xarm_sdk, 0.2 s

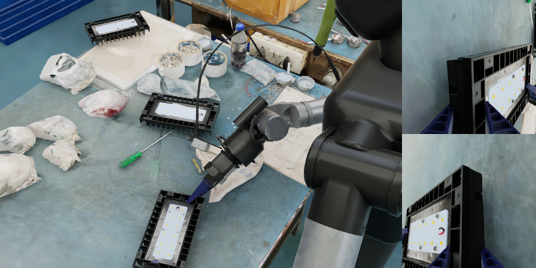R 350 179 31, 34 82 -45, 21 -54 -82, 30. L 307 380 30, 50 -68 -53, 21 -50 84, 31. Camera -65 723 1004, 39 -56 -73, -82 -57 0
right.set_servo_cartesian([350.0, 178.9, 31.2, -119.0, -21.0, -11.2])
right.set_gripper_position(249)
left.set_servo_cartesian([306.8, 380.0, 29.6, 122.2, -6.3, 32.5])
left.set_gripper_position(255)

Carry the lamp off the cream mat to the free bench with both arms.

right.set_servo_cartesian([352.2, 182.6, 26.5, -119.0, -21.1, -11.2])
right.set_gripper_position(0)
left.set_servo_cartesian([308.4, 381.4, 25.6, 122.1, -6.4, 32.4])
left.set_gripper_position(0)
